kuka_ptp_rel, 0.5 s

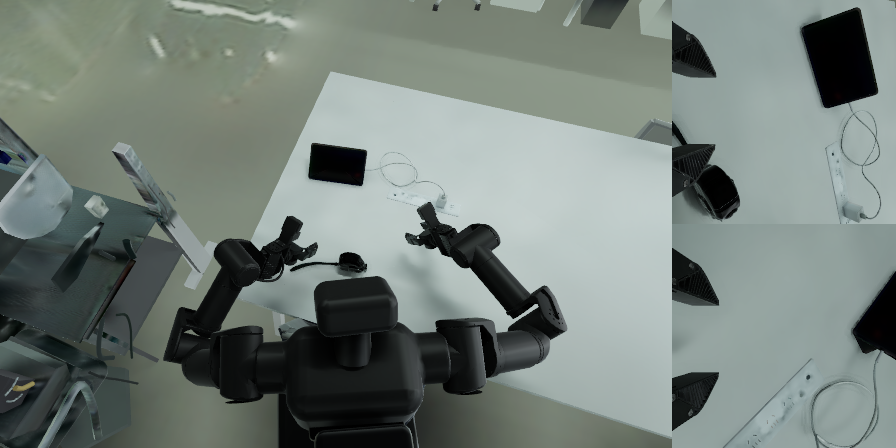R joints -20 -56 26 -110 -52 56 0, 523 -274 106, 58 25 -78, 52 -85 11, 62. L joints -17 37 -14 -133 67 80 23, 451 115 192, 60 -40 -69, -58 -81 -3, 63. Camera -154 34 1383, 49 -1 -87, -4 -100 0

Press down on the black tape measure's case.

R: PTP_REL {A1 -16.50, A2 -3.89, A3 20.05, A4 -6.63, A5 16.70, A6 1.91, A7 30.03}
R: GRIP(49.3)
L: PTP_REL {A1 -25.40, A2 3.09, A3 -29.81, A4 9.57, A5 -8.77, A6 -3.78, A7 -23.50}
L: GRIP(4.2)
